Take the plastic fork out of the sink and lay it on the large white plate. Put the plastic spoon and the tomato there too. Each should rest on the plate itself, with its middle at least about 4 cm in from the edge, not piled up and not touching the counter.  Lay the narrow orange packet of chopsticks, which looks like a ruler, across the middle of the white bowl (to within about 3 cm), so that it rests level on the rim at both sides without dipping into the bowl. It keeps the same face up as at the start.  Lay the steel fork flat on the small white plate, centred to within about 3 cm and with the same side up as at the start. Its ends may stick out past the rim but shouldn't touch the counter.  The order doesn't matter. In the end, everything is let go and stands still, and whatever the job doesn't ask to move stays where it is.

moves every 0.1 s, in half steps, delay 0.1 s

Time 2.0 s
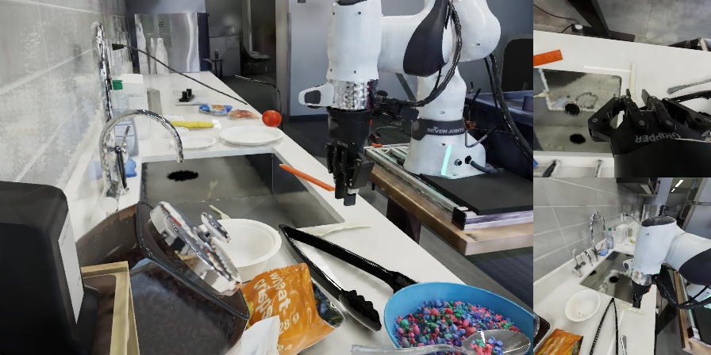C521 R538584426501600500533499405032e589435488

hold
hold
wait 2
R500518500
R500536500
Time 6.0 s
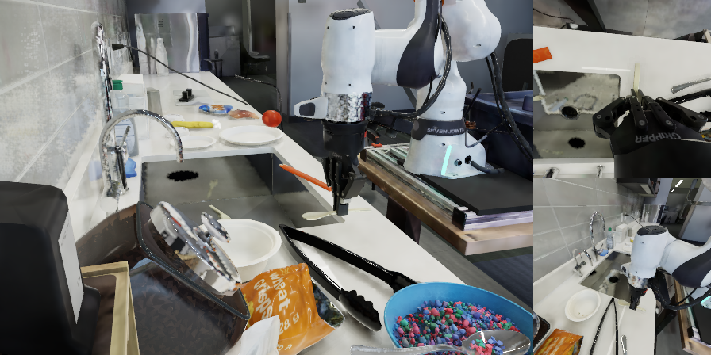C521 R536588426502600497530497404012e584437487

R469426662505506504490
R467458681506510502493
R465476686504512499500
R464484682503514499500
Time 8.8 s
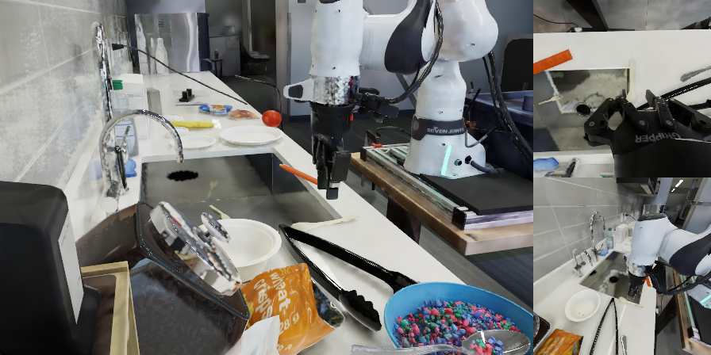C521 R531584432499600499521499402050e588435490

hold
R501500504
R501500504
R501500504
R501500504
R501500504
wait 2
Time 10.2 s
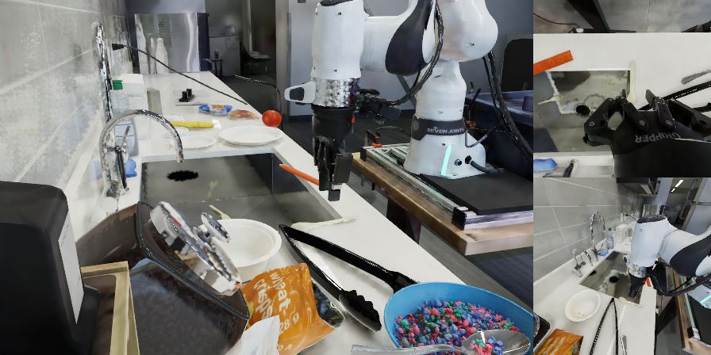C521 R532585433500600501523501403050e587436490

R525572500496492501500
R516574497494496500500
R508558494494498500500
R507542492
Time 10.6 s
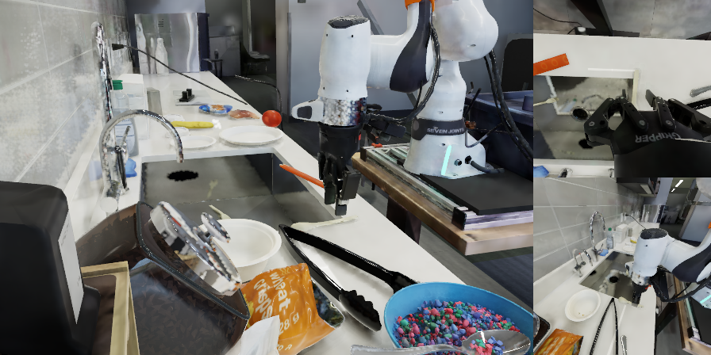C521 R536594434500600502527502404050e580438489

R504526489
R501514485
R498508487
R498508487
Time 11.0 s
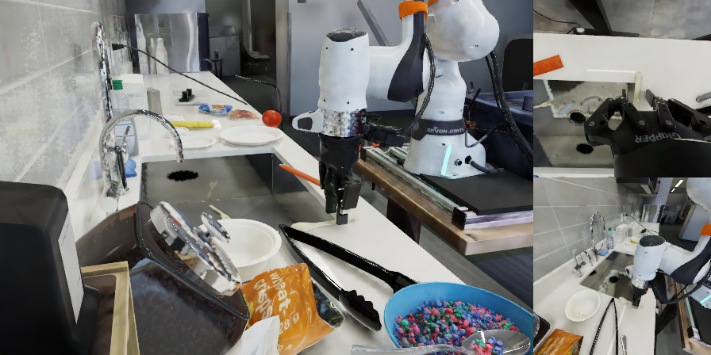C521 R536598435501600502527501404050e575441488

R499508489
R499508489
R501506490
R501506490
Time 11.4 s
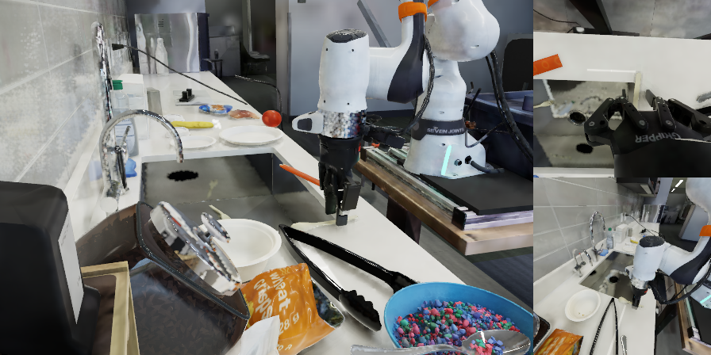C521 R536598434501600502527501404050e575441488

R501504490
R501504490
R502504492
R503504497
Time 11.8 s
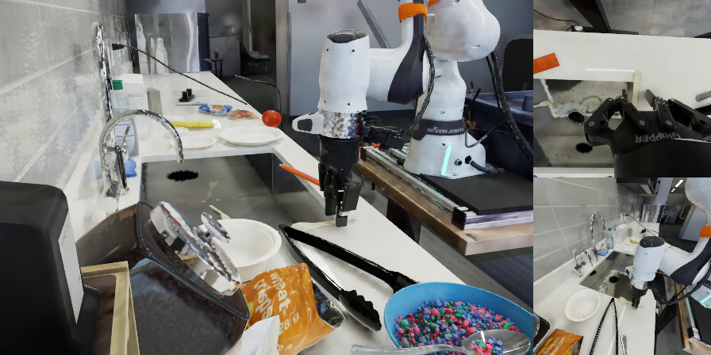C521 R536599433500600500527500404050e574441487

hold
hold
hold
R501498503
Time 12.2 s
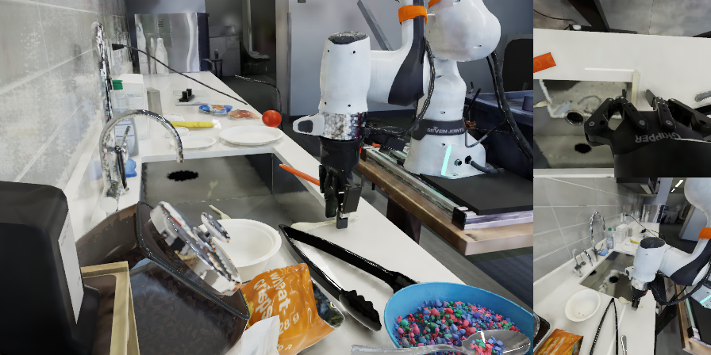C521 R536599433500600500527499404050e574441486

R501498503
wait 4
R499498502500500500460
R499498502500500500460
R499498502500500500460
R499498502500500500465
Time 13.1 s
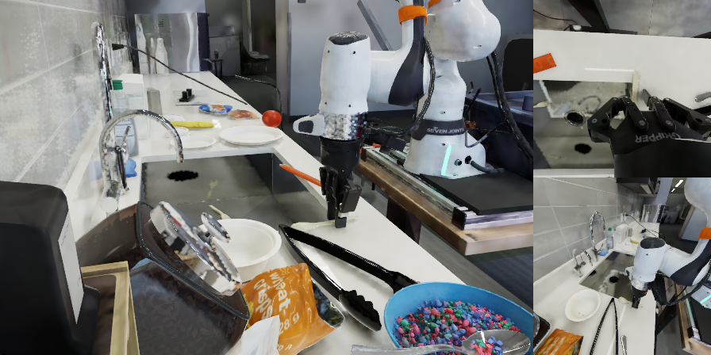C521 R536599433500600500527499404030e574441486

R499498502500500500475
R499498502500500500486
R499498502500500500489
R499498502500500500489
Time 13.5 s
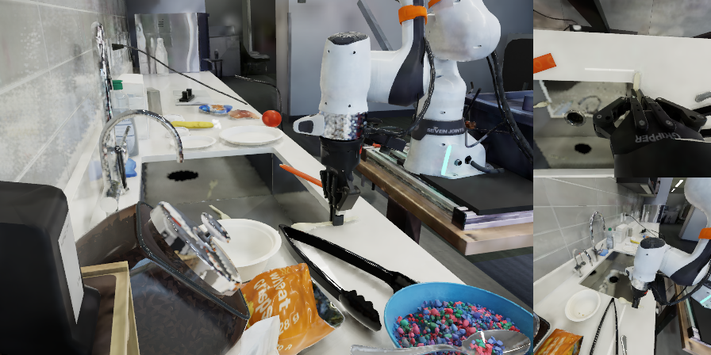C521 R536599433500600500527499404011e574441487

R499498502500500500489
hold
hold
hold
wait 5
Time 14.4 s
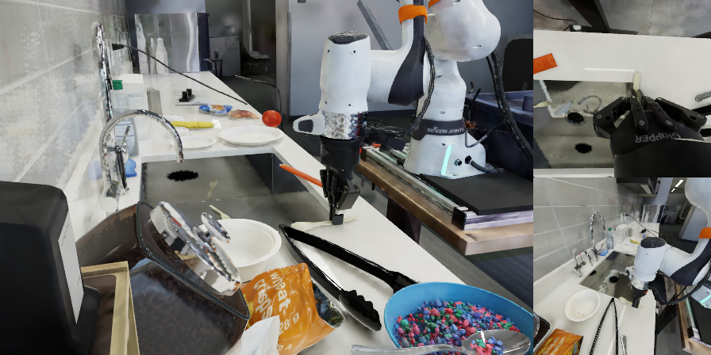C521 R536599433500600500527499404011e575441487

hold
R499480502
R499460504
R498428512
R497404522
R491388554506502502490
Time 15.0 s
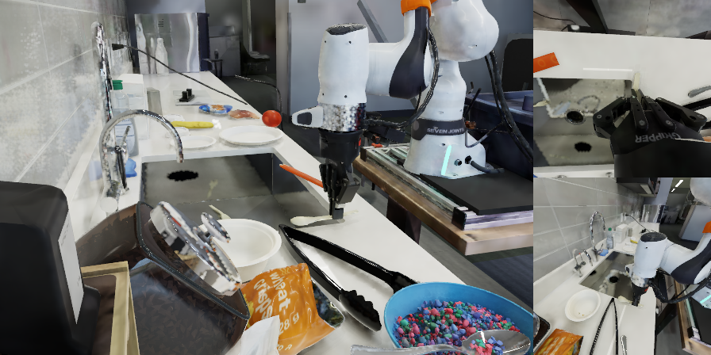C521 R536594432501600497526497404011e579439489

R484380583505504504490
R474406626505508504490
R467434653505510504490
R464464671504514501490
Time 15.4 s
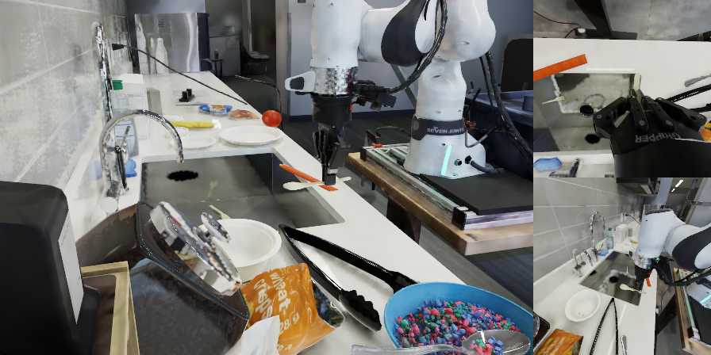C521 R532580444500600498524498403010e598433492

R462482675503516499490
R462492670501518498490
R462494664499518496490
R459494659497518497490
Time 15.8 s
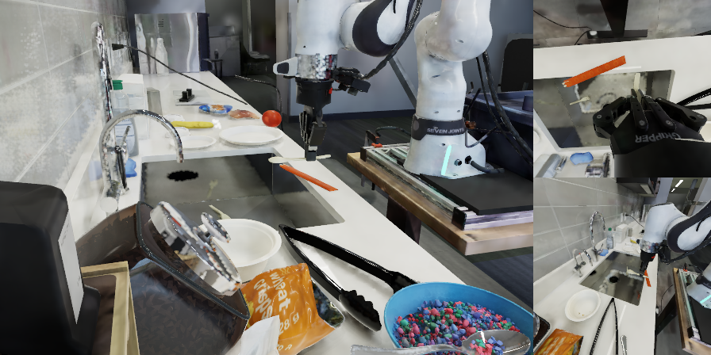C521 R525577471499600501515501401010e607431495

R455494658499518497490
R455494660499520497490
R451496663501520498490
R448498662501520496490
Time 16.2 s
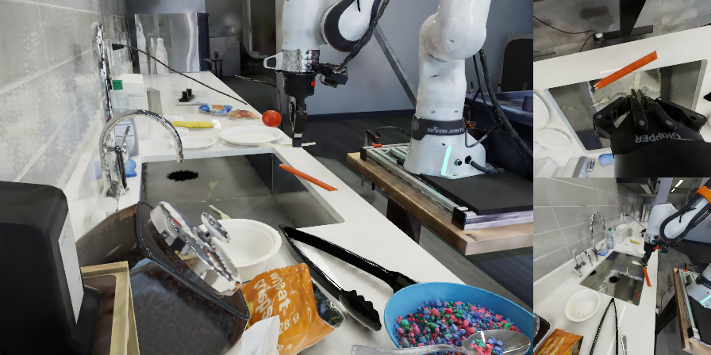C521 R520576496498600500504500400010e605431499

R441502664499518496490
R438506665497518495490
R438510667498518493490
R436512671498518493490
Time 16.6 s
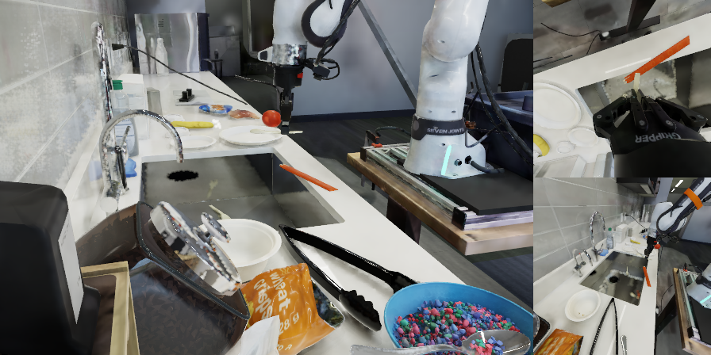C521 R514575521496600500492500400010e600431504

R436514671499518491490
R438514673499516491490
R437516675499514491490
R436518677499512491490
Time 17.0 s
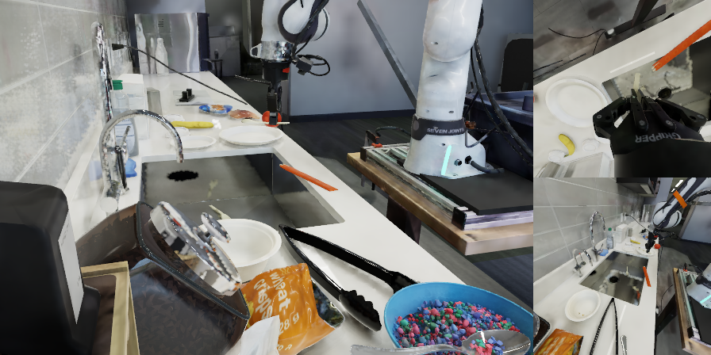C521 R506574546496600500482499402010e591433511

R438520680499512491490
R441536670499508491490
R442550660499506491490
R453578619499502491490
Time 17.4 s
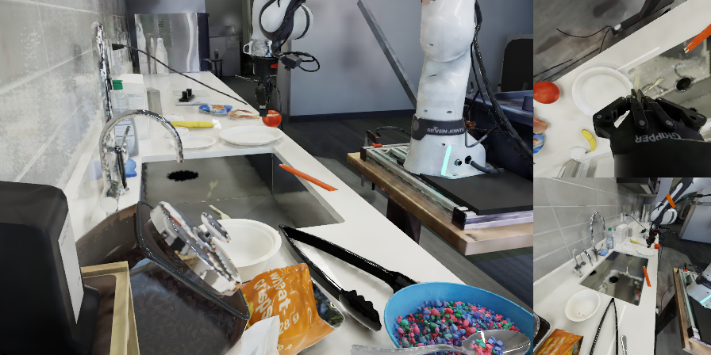C521 R500574571496600501475500403010e581438521

R460600584496500492490
R471604545496500492490
R475598526
R476578515
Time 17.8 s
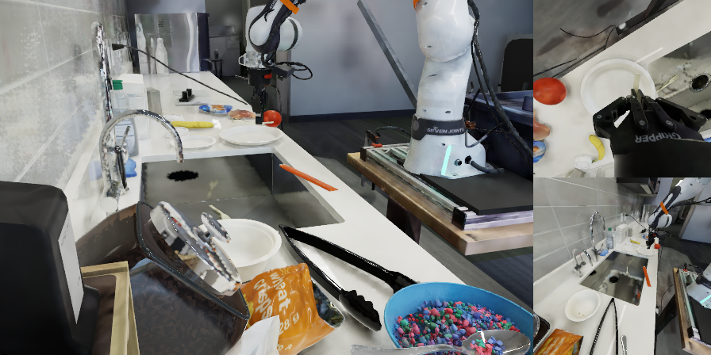C521 R497585583500600500475500403010e571445529

R477562512
R479548508
R480540508
R481534506
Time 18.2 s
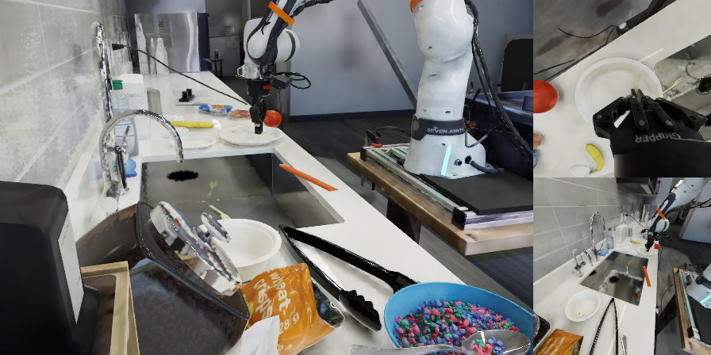C521 R496592584500600500474500403010e567449532

R483530507
R484528505
R484526505
R484524505
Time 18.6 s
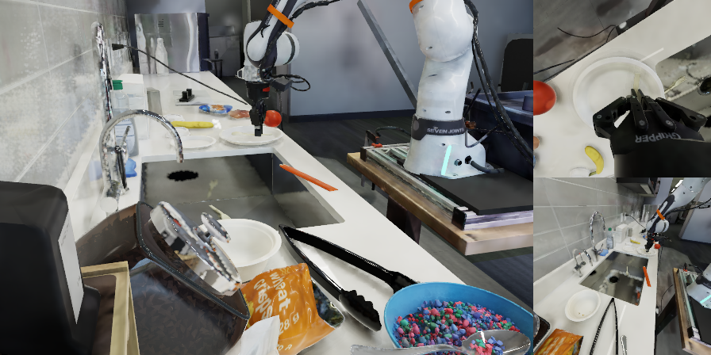C521 R496594584500600500474500403010e566450533

R484522505
R484522505
R484520505
R486520506
